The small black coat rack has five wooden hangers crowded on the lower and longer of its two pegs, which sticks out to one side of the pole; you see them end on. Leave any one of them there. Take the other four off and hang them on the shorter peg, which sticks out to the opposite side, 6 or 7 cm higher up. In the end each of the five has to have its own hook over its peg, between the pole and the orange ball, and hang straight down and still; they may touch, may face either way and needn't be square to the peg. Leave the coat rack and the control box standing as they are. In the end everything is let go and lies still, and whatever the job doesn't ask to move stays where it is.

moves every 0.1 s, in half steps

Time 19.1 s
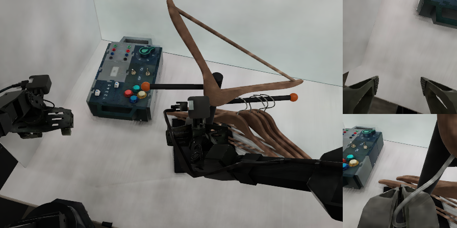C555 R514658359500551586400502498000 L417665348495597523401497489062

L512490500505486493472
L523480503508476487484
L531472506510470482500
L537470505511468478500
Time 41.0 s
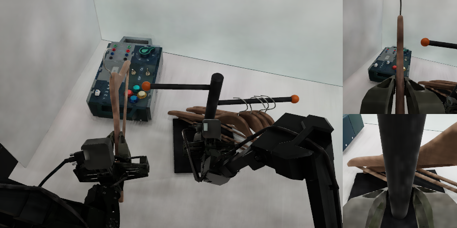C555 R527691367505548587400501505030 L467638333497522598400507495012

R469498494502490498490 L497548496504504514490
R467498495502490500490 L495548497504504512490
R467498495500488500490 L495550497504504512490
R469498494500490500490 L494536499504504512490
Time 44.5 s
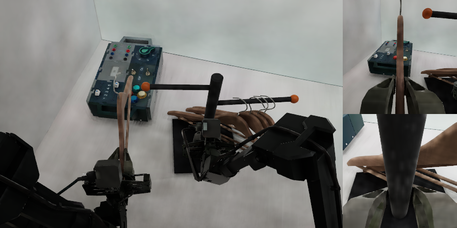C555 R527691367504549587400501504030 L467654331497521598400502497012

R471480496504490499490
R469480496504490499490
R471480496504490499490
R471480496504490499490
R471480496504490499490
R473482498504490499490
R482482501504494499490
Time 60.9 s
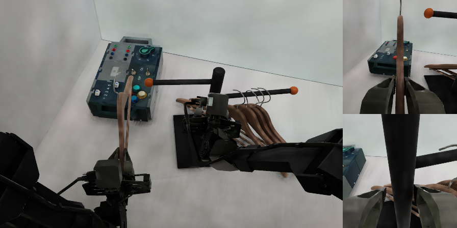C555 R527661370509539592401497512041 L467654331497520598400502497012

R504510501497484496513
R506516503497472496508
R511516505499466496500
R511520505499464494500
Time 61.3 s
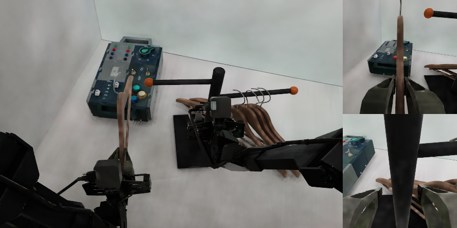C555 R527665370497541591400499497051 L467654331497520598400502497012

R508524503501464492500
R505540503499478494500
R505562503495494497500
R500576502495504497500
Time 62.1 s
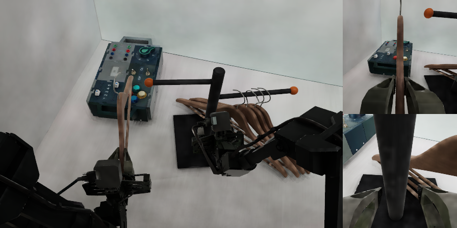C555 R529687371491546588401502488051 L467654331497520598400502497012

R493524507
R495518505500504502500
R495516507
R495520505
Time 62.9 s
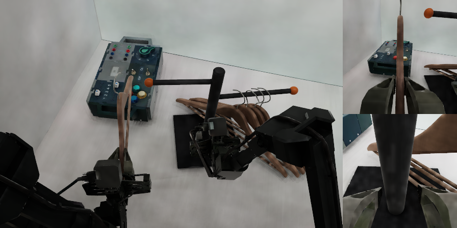C555 R529694371493547588400502491051 L467654331497520598400502497012

R495510505
R495504505
R495498505
R495494505
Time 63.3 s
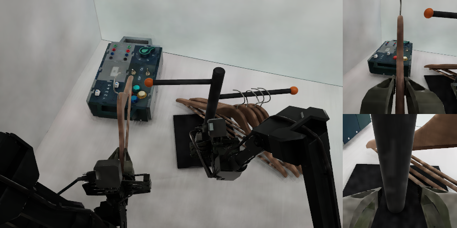C555 R529696371494548588400502492051 L467654331497520598400502497012

R495494505
R494496503
R496498501
hold
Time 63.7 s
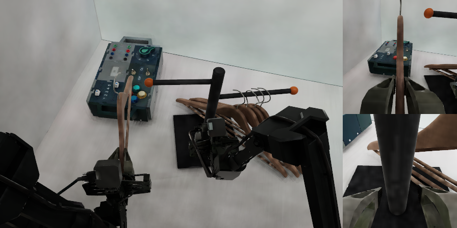C555 R529695372493547588400501492051 L467654331497520598400502497012

hold
hold
R498500500500500498469
R496500501500500498469
R496500501500500498481
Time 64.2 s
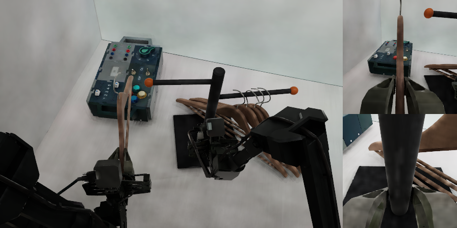C555 R528695372493547588400501492030 L467654331497520598400502497012

R500502502500500498491
R500498502500500498491
R502498502500500498491
R500496498
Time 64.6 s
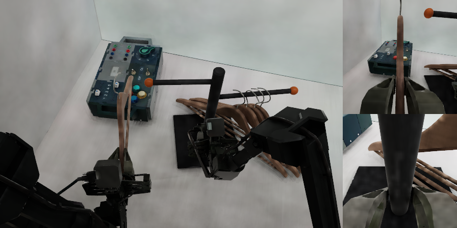C555 R528695372494547588400501493030 L467654331497520598400502497012

R495492495
R495490491500502498490
R492490485
R489488481
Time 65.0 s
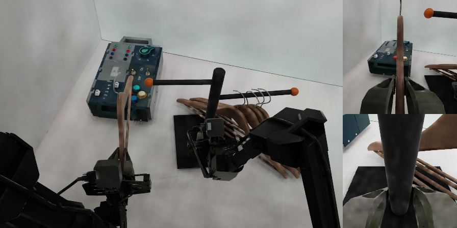C555 R528695371496547588400501495030 L467654331497520598400502497012

R485488480502500498490
R485488482
R486488484
R486488488502494498490
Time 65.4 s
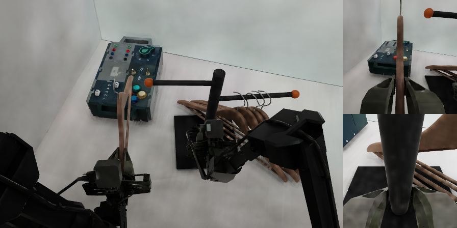C555 R528695370498547588400501498030 L467654331497520598400502497012

R486488490502494498490
R486488490502494498490
R486488490502494498490
R486490490502494498490
R486490490502494498490
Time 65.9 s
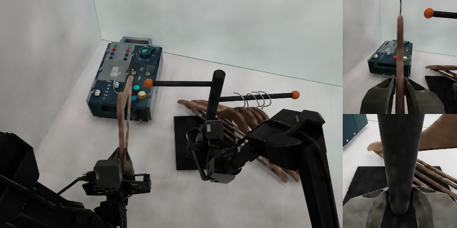C555 R528695369498548588400501498030 L467654331497520598400502497012

R487488494502494498490
R488488498
R490490501
R490490503
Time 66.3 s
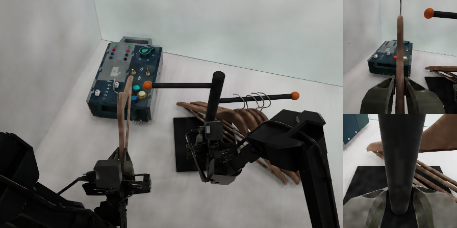C555 R528695368498548588400501497030 L467654331497520598400502497012

R490490503
R492492503
R492492503
R492492503
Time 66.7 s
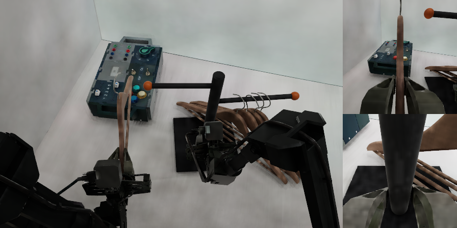C555 R528695368498548587400502496030 L467654331497520598400502497012

R492492503
R494492503
R494492503
R496494503
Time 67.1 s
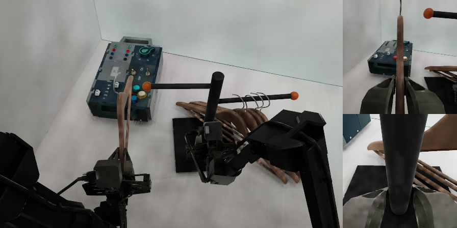C555 R527695368497548587400502495030 L467654331497520598400502497012

R499494504
R501494504
R503494506
R503494506
R503494506
R501496504
R496496503502504502490
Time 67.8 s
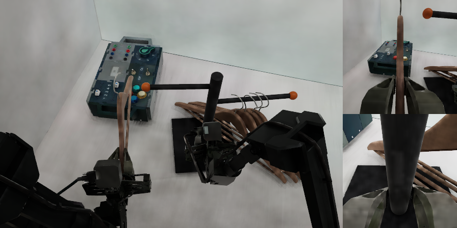C555 R526695368496549587400503494030 L467654331497520598400502497012

R490494501502506502490
R486494500502506502490
R484494502502506502490
R482494504503504504490
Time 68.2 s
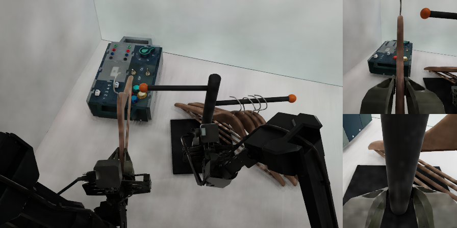C555 R525695366498549587400503496031 L467654331497520598400502497012

R483494506503504504490
R487494510503506504490
R489494512505506503490
R492494513505506503490
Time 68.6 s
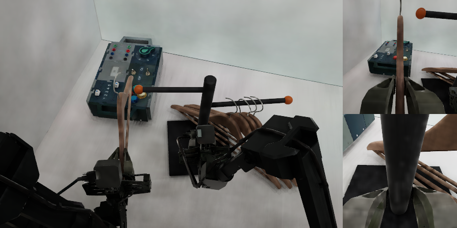C555 R522695365498549587400503496031 L467654331497520598400502497012

R498496516505506503490
R503496520505506503490
R507496519504506501490
R509496521504508501490
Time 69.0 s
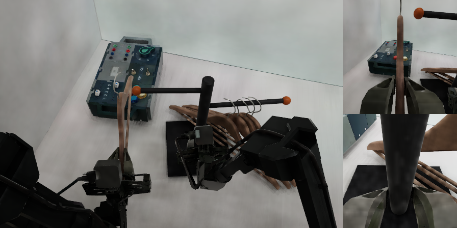C555 R521695364498549587400503496031 L467654331497520598400502497012

R509496521505508503490
R509496521505508503490
R509496521505506503490
R509496521505506503490
R509496521505506503490
R509496521505508503490
R509496521505508503490
R509496521505506503490
R509496521505506503490
R509498521505506503490
R509500519505506503490
R509502519505508503490
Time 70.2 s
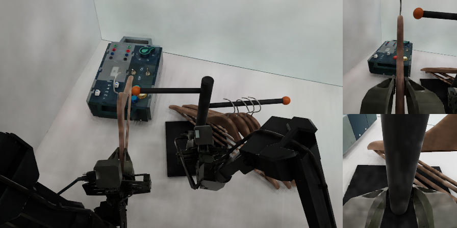C555 R520695364498549587400503496031 L467654331497520598400502497012

R509504519505508503490
R511506519505508503490
R511508519505508503490
R511508519505508503490
R510510517504506501490
R513510518502508502490
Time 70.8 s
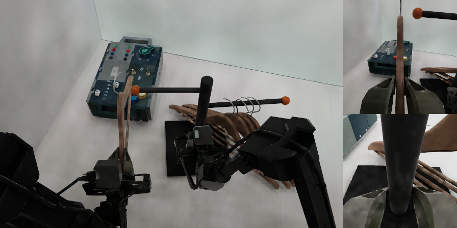C555 R520695364498548587400503496031 L467654331497520598400502497012

R512512516502508502490
R512510516502508502490
R512510516502506502490
R514512514502506502490
R514510516502508502490
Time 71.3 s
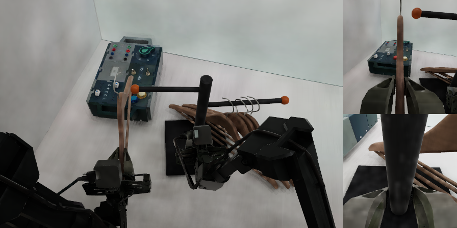C555 R520695365498547588400503496030 L467654331497520598400502497012

R514510514500508502490
R515512508
R517512504
R516512502
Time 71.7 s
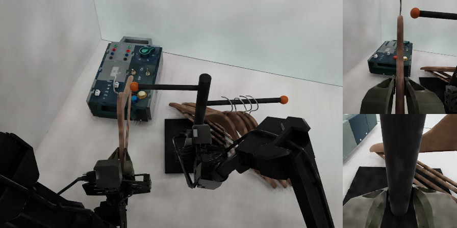C555 R519695366498546589400502497030 L467654331497520598400502497012

R514510500
R514510500
R514510500
R514510500
R514510500
R514510500
R514510500
R514510500
R514510500
R514508500
R509506475498502498531
R503502449498502498531
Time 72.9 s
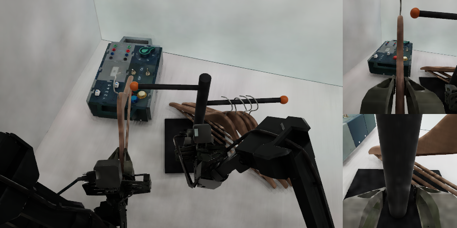C555 R521694367500544590400502499047 L467654331497520598400502497012

R500492425496500499521
R490482411492496499500
R495462394492494499500
R506450382492496499500
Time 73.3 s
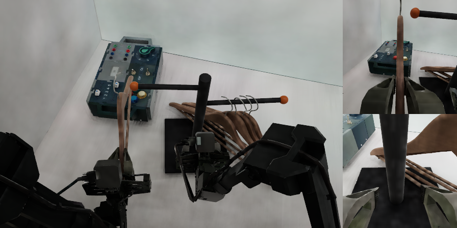C555 R521687356501543590400501501059 L467654331497520598400502497012

R526446395490496497500
R545446417488494498500
R562452439488496498500
R570458450485496496500
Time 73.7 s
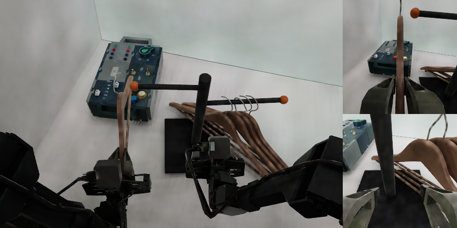C555 R528673346500544590400500500059 L467654331497520598400502497012

R573468460485496496500
R574474463485496496500
R574486467487496496500
R573494470487496496500
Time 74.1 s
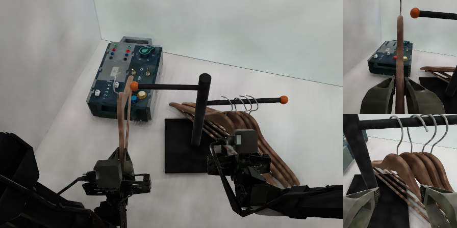C555 R541664344501546589400500501059 L467654331497520598400502497012

R573506472487494496500
R573514474487494496500
R569524476487494496500
R564528481487494496500
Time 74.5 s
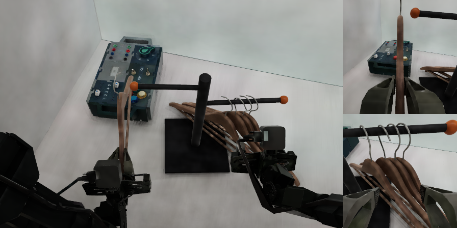C555 R553661344501546589400501501059 L467654331497520598400502497012

R556534480488494498500
R550538479488494498500
R546540480486492498500
R544538480485492496500
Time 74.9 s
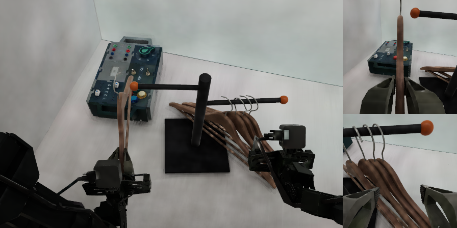C555 R565661345501546589400500501059 L467654331497520598400502497012

R543540478485494496500
R541540478486494498500
R541540478486494498500
R541542478484494498500
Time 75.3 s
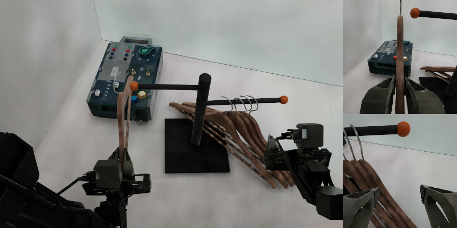C555 R575661346501545589400501500059 L467654331497520598400502497012

R542544480484496500500
R542544482484496500500
R544540486486496500500
R539536489488496502500
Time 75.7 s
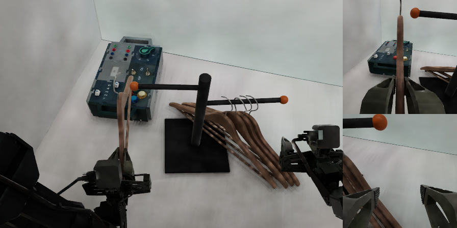C555 R584663345500547588400502499059 L467654331497520598400502497012

R529534488488498502500
R521534489488498504500
R515534490486498504500
R513532490488498504500
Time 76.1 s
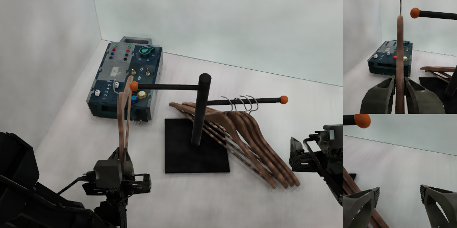C555 R590664346500547588400503498059 L467654331497520598400502497012

R509530489488500504500
R507530489489500506500
R505530489489500506500
R507530489489500506500
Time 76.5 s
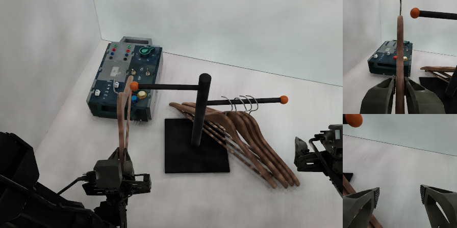C555 R593664346500547588400503498059 L467654331497520598400502497012

R505530489489500506500
R499530490489502506500
R492530489489500506500
R488530489489500506500
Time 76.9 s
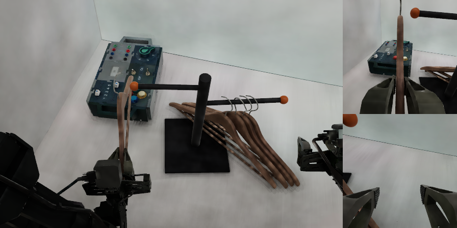C555 R595664346499548588400503497059 L467654331497520598400502497012

R488530488489502506500
R490530487489502506500
R488528488491500505500
R486524490493500505500
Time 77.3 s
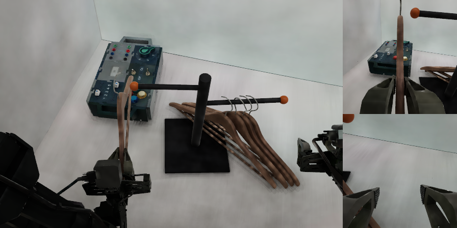C555 R595665346500549587400502498059 L467654331497520598400502497012

R488518489494500503500
R491512493
R495506495
R497504496
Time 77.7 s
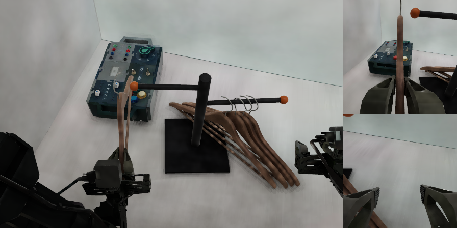C555 R594667345499551586400501499059 L467654331497520598400502497012

hold
hold
hold
hold
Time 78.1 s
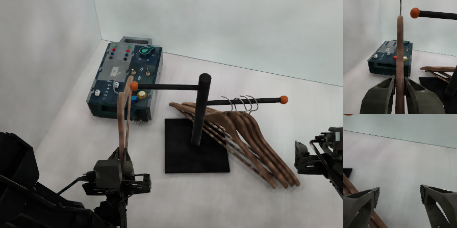C555 R594667345499551586400501499059 L467654331497520598400502497012

R490500503500492500462 L513512492502500500490
R482500504500482500462 L528528486504502499490
R471498510500470502475 L551526489
R468492517502464500494 L572516492
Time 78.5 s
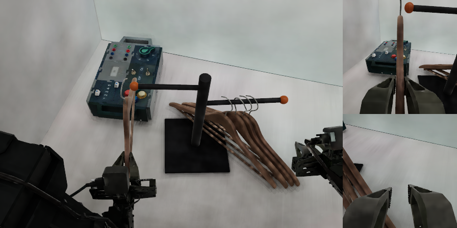C555 R588668345487552584401500485022 L472658330498518598400500497012

R466490519502462500500 L581508499499502496490
R464490519502458500500 L579506503
R464492519502458500500 L576508512
R466490519502458500500 L577512518499502496490
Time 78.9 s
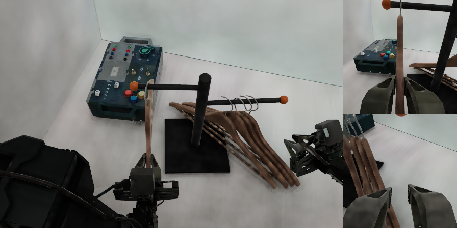C555 R580668347465552578409500460022 L485660331499518598400501499012

R464492517502458500500 L574514524
R460492518502458500500 L574516526
R454494520502458500500 L576516526
R451498523502458500500 L572514524
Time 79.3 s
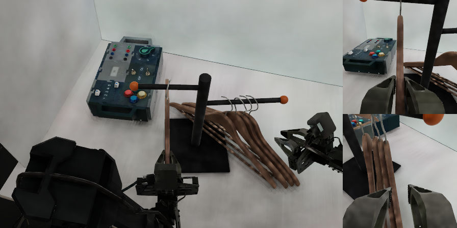C555 R574667349449551569420499440022 L495663334499518598400501499012

R466496519502472500500 L553508517
R471502522502482500500 L547504516
R476506528502488500500 L547504516
R474506530502488500500 L545504516
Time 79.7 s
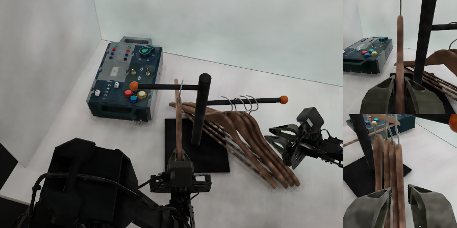C555 R567669352438551559430499428022 L504666337500519598400500500012

R480504527502492500500 L538502515
R491498519 L528504512
R500496514 L522506513
R505494509 L518506512
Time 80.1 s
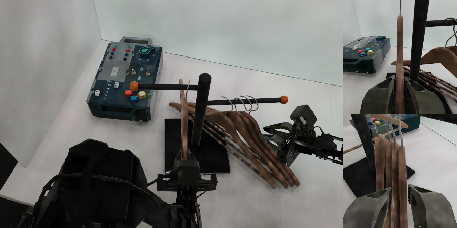C555 R564670354436551557432498426022 L507668338500519598400500500012

R505494509 L516502510
R505492509 L515502508
R505492509 L515502508499498494490
R505494507 L516500510499498494490
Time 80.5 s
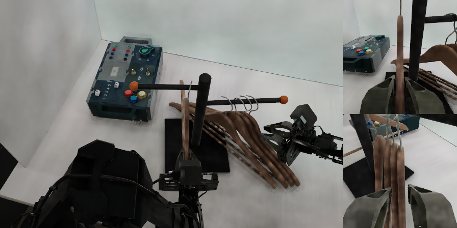C555 R564670355436551558432499426022 L508670339499519598400499499012

R505494505 L513500508501498494490
R503496504 L511496507501500492490
L511492505501500492490
L509490505501500494490
